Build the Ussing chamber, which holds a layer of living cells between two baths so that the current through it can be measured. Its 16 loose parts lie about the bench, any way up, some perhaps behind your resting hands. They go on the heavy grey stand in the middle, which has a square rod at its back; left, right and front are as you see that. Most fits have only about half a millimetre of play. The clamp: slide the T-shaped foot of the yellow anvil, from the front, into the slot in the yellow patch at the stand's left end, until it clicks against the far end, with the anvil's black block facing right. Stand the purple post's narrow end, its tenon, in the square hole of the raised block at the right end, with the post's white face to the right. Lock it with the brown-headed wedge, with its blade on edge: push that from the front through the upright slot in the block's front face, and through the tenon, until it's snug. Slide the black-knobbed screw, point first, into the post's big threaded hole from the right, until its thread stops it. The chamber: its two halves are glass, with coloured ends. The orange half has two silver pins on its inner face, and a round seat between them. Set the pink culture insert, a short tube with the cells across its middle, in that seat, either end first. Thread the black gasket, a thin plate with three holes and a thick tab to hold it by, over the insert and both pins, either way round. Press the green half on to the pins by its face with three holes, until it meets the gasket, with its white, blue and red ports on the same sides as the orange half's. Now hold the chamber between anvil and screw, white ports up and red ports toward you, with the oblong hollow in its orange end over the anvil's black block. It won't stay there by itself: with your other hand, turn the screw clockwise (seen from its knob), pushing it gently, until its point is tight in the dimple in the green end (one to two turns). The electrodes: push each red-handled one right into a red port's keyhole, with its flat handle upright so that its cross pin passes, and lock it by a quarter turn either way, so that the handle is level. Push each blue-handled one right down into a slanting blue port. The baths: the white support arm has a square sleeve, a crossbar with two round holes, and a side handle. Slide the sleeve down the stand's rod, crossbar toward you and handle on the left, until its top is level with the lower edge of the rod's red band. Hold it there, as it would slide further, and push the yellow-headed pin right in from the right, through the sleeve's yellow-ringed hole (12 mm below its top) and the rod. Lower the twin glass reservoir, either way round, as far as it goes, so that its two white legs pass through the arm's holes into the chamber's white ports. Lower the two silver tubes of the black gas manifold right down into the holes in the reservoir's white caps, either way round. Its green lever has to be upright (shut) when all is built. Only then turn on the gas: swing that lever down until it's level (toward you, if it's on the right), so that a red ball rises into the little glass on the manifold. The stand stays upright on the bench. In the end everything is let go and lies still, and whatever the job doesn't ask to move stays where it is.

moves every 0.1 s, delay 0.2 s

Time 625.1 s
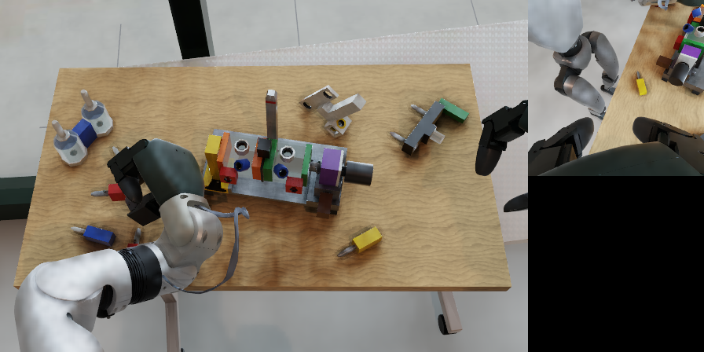C563 R553642316440572466465515593039e577631267 L452671335428569505503496600013e447639288

L503478497500509500491
L506470495500514500491
L513461491499523500491
L519458487499530500491
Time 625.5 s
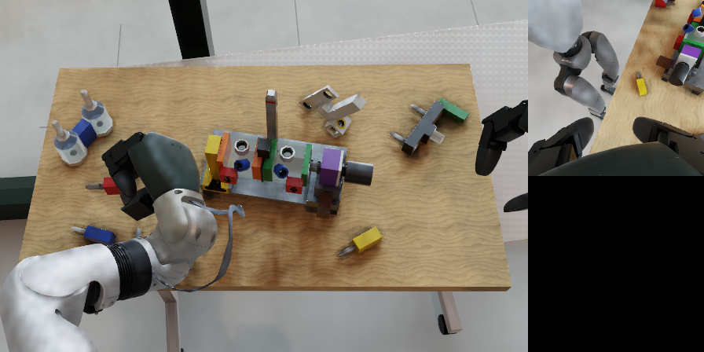C563 R553642316440572466465515593039e577631267 L451663335428568511510495599013e442633288

L524462483498535500491
L527469481497536500491
L529476480497537500491
L528480480498537500491
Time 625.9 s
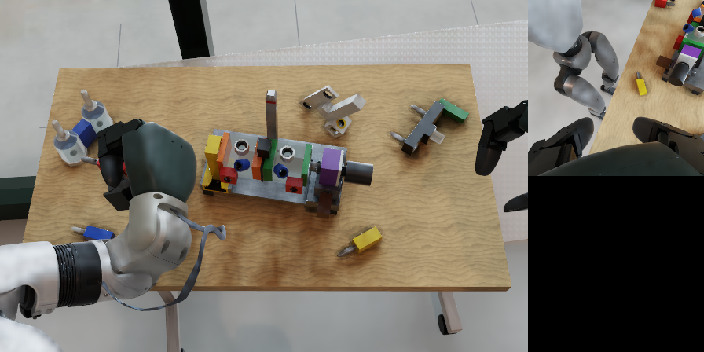C563 R553642316440572466465515593039e577631267 L457648331436567537545495589013e433621283

L528487479498537500491
L529491479497537500491
L529497480497537501491
L528501481497537501491
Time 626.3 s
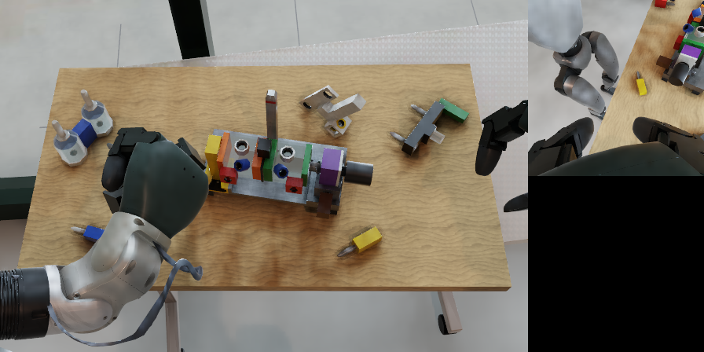C563 R553642316440572466465515593039e577631267 L467640324459566563582496557013e426612274

L527509482497537501491
L526513483497537500491
L524522487497536501491
L519529490498534501491
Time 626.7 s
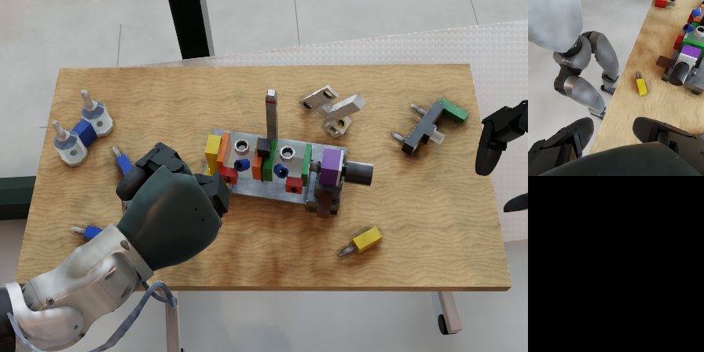C563 R553642316440572466465515593039e577631267 L477642317491567574599497515013e424610269

L514538494498529501491
L510542498499524501491
L505538502499517501491
L501532504500511501491
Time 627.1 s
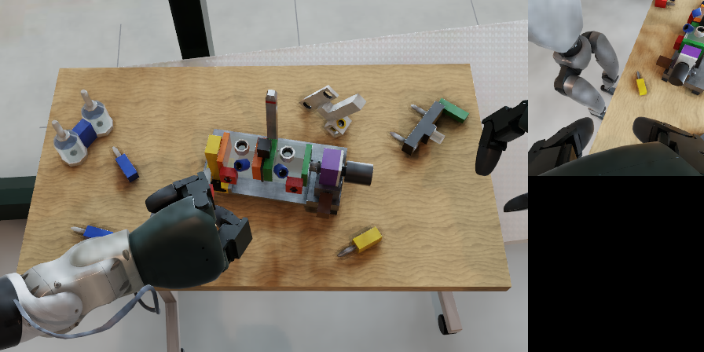C563 R553642316440572466465515593039e577631267 L483652315514568572598498482013e425613272

L498521506500505501491
L499513507
L499506505
L499504501e499506498
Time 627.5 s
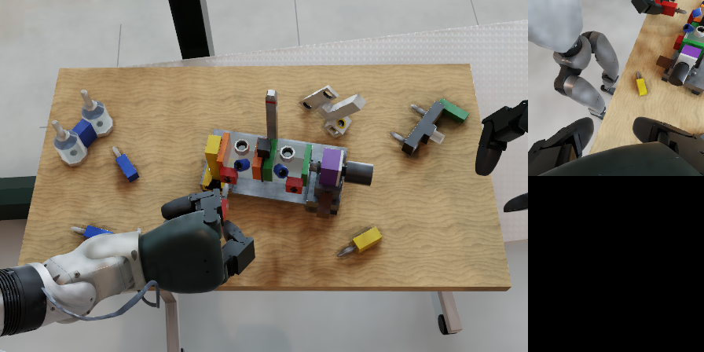C563 R553642316440572466465515593039e577631267 L483660317521568570596500472013e427618276

L499503499e498505496
hold
hold
hold
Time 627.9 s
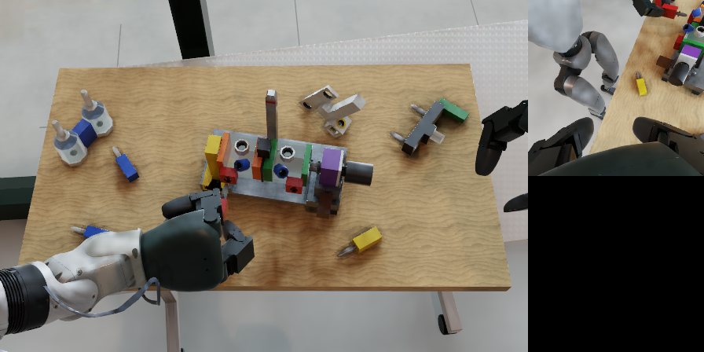C563 R553642316440572466465515593039e577631267 L483661317521568570596499472013e427619276

hold
hold
hold
hold
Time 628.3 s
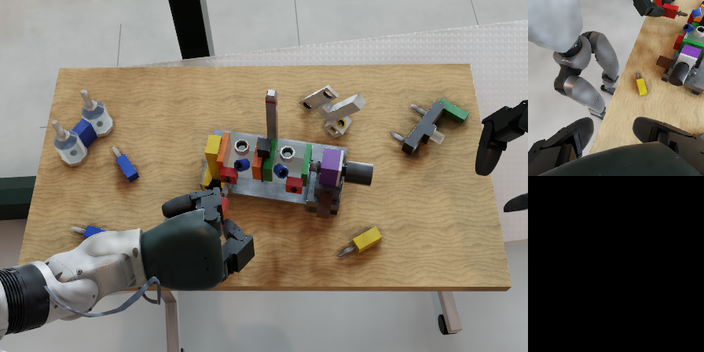C563 R553642316440572466465515593039e577631267 L483661317521568570596499472013e427619276

L500501500499500499491
L500501501499501498491
hold
hold
hold
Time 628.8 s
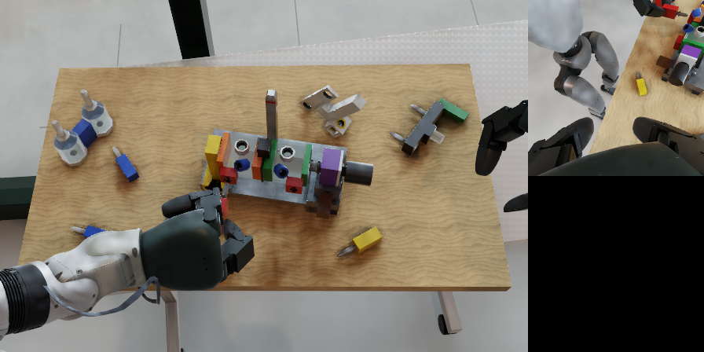C563 R553642316440572466465515593039e577631267 L483662317522568570596498472013e427619276

hold
L500501500499500499491
L500501501498500498491
hold
L500500502
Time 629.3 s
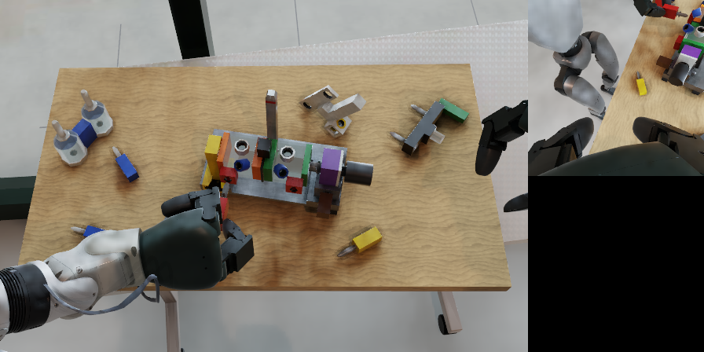C563 R553642316440572466465515593039e577631267 L483662317523569569596496472013e427619277

L500500502
L501500503
L501499504
L501499504
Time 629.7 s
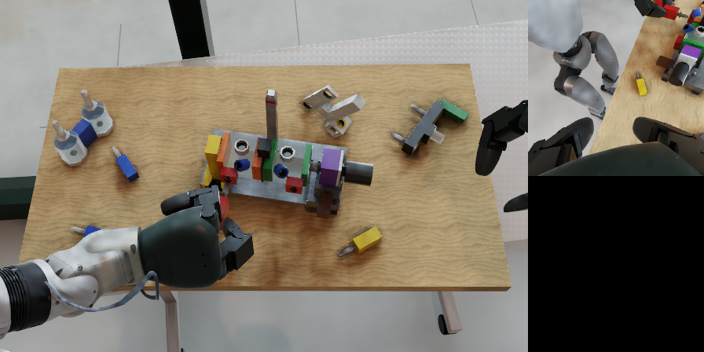C563 R553642316440572466465515593040e577631267 L483662318523570568596496472013e427620277

L500499504
L501498504
L501497506
L501497508
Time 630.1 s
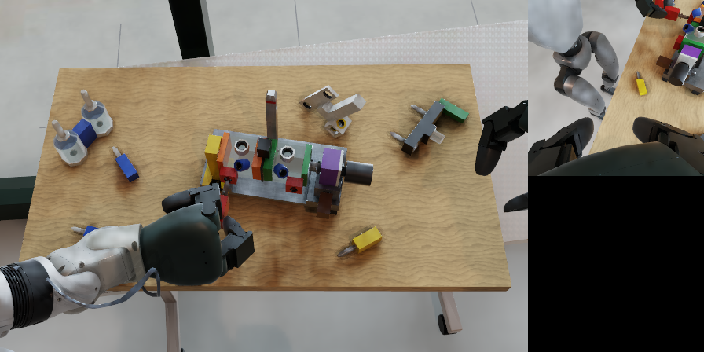C563 R553642316440572466465515593040e577631267 L483663318523570568596495472013e428620277

L501497507
L502497505
L501495505
L501495505
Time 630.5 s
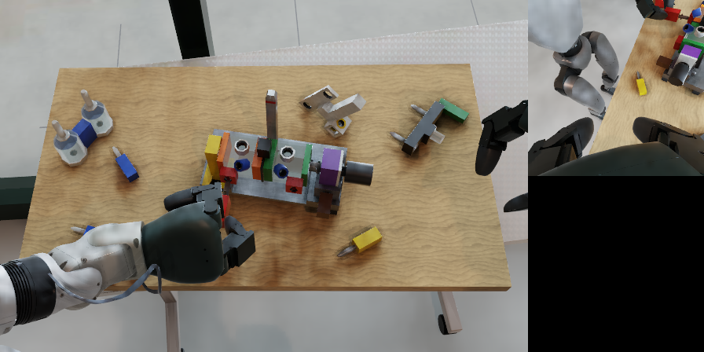C563 R553642316440572466465515593040e577631267 L484663319524571566595495471013e428620278

L501495505
L501495505
L501495505
L501495504
L501495503
L501496502
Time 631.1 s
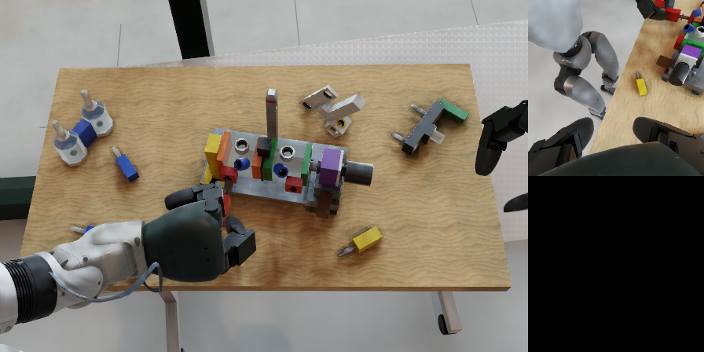C563 R553642316440572466465515593040e577631267 L484663319524571566596495471013e428620278

L501496502
L500497502
L500498501
hold
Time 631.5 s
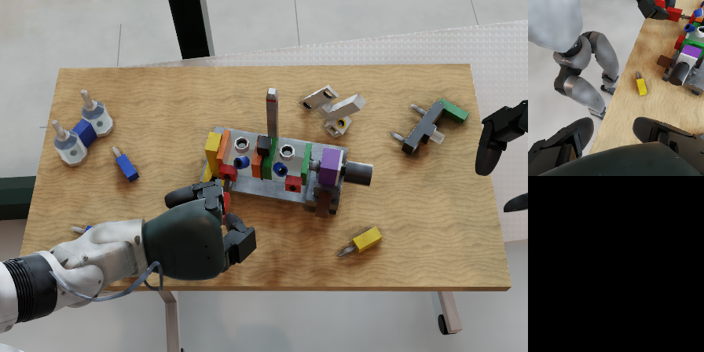C563 R553642316440572466465515593040e577631267 L484662320523570567596495471013e428620278

hold
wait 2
L499500498498502501491
L497501496496503500491
L496502494493504500491
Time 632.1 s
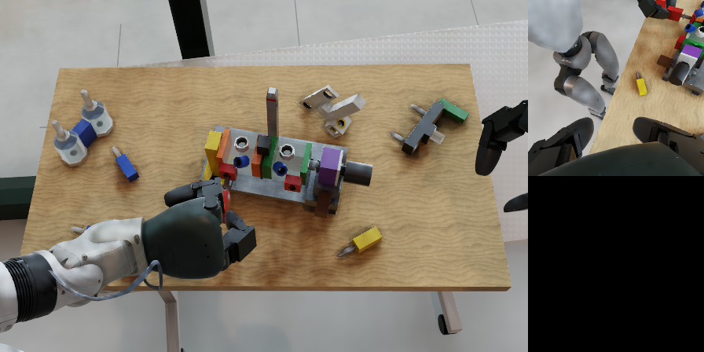C563 R553642316440572466465515593040e577631267 L484661320525570567595495470013e428619278

L496505492491504500491
L495509490489504502491
L493512488488504502491
L494512489490503503491
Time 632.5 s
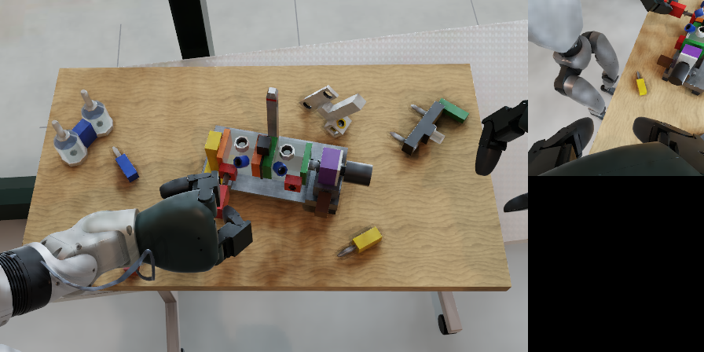C563 R553642316440572466465515593040e577631267 L483659320529571564594492467013e428618278

L495513490492501503491
L496513491493500503491
L496512492494500502491
L496512493494500502491
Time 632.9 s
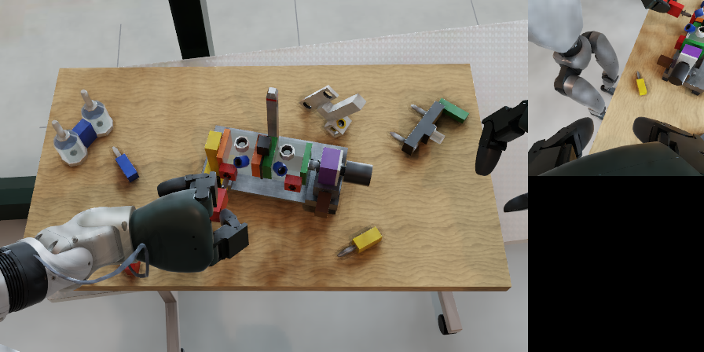C563 R553642316440572466465515593040e577631267 L483659319530573561593491465013e428617278

L496512492494500502491
L497510493495500502491
L498507495497500501491
L498504498
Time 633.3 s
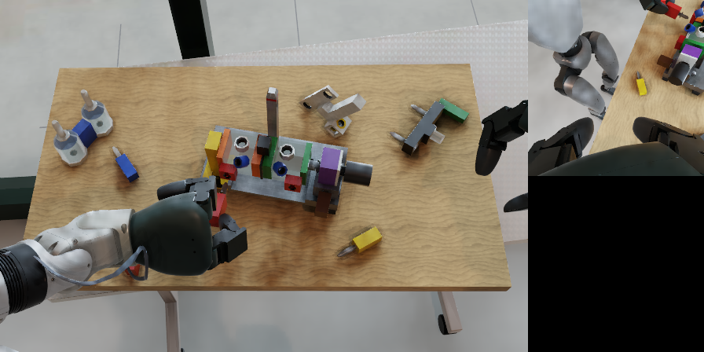C563 R553642316440572466465515593040e577631267 L482661318529576559593491465013e428617278

L499502499
hold
hold
L501500502506500499491
